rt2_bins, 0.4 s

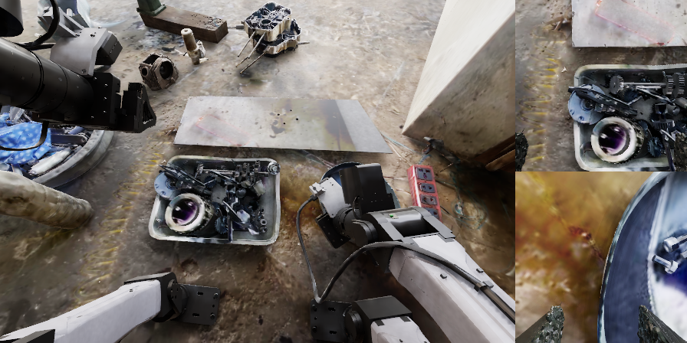R 209 -151 38, 31 8 -95, 58 -80 12, 49. L 273 247 305, 46 1 -89, 0 -100 -1, 94. Camera 58 -7 557, 46 9 -88, 10 -99 -5

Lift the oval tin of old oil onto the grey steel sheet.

0 128 128 123 128 128 128 122 128 128 128 128 128 128 0
